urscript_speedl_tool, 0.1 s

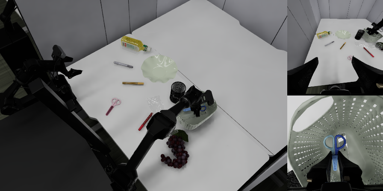R 288 1211 744, 22 94 25, 15 21 -96, 17. L -358 1002 871, 71 53 47, 56 -3 -83, 100. Camera 1259, 0 83 56, 100 0 0

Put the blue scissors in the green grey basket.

speedl(in_tool([-0.007, 0.007, 0.030, 0.00, 0.00, 0.00]), a=5) # right
rq_move(255) # right
speedl(in_tool([0.000, 0.000, 0.000, 0.00, 0.00, 0.00]), a=5) # left
rq_move(0) # left
